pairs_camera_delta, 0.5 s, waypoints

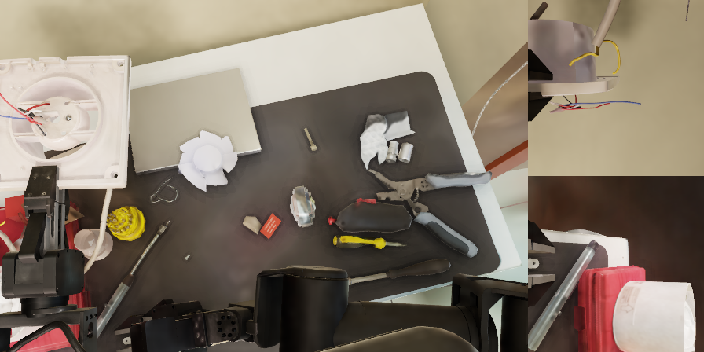R -198 241 733, -84 27 47, -16 -96 25, 21. L -234 6 543, -4 -98 17, 0 -17 -99, 11. Camera 789, 0 -25 -97

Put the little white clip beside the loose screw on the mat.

R: position x=+6 y=-7 z=-7 rotation rx=+0.0 ry=-0.4 rz=+0.0 grip=-21 | L: rotation rx=+0.0 ry=+0.0 rz=+0.0 grip=-11
